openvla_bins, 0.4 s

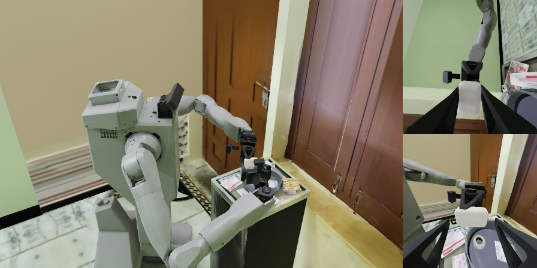R 236 145 1807, -17 -56 81, 99 -10 14, 89. L 215 129 1828, -12 55 -83, -6 83 55, 40. Base. Head -6 47. Camera 1309, 0 -83 -56

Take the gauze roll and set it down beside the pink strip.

127 124 135 128 128 128 240 128 128 128 128 128 128 98 128 128 128 128 128
